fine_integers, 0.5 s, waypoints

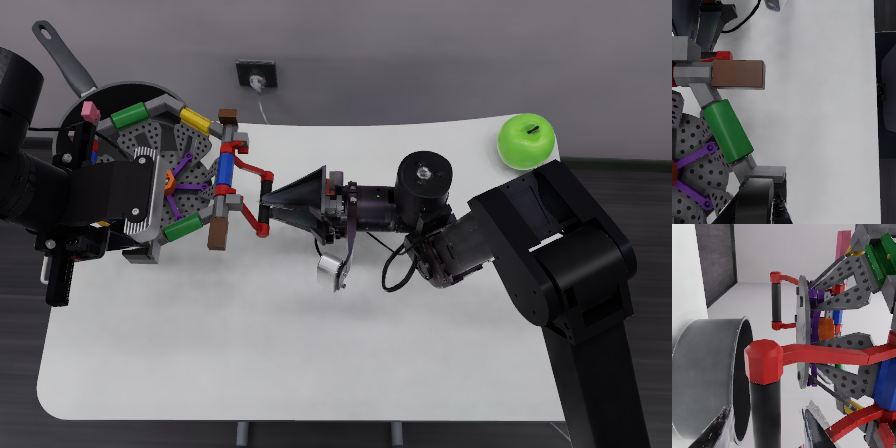R 373 50 131, 2 100 -1, -2 1 100, 33. L 279 177 253, 6 -49 -87, -100 2 -8, 12. Camera 19 -13 841, 42 -2 -91, 0 -100 2
37313,5003,13112,-41,22104,21944,3346,27898,17710,25338,19211,-20003,5848,1175

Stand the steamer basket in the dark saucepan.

37251,5551,13066,-16,22121,21939,2956,27890,17726,25319,19235,-19988,5846,0
